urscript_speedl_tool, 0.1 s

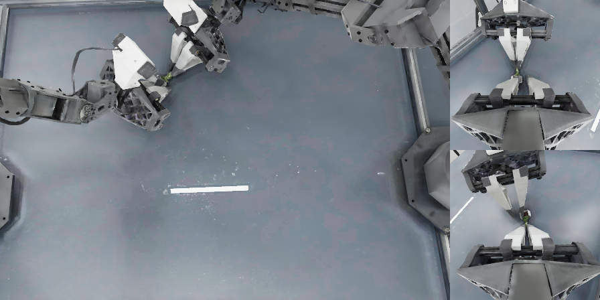R -104 781 395, -61 61 -50, -56 11 82, 3. L -131 772 348, 54 69 48, 66 0 -75, 18. Camera 798, 0 96 28, 100 0 0

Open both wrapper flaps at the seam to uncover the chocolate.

speedl(in_tool([0.000, 0.000, 0.000, 0.00, 0.00, 0.00]), a=5) # right
rq_move(255) # right
speedl(in_tool([0.000, 0.000, 0.000, 0.00, 0.00, 0.00]), a=5) # left
rq_move(181) # left
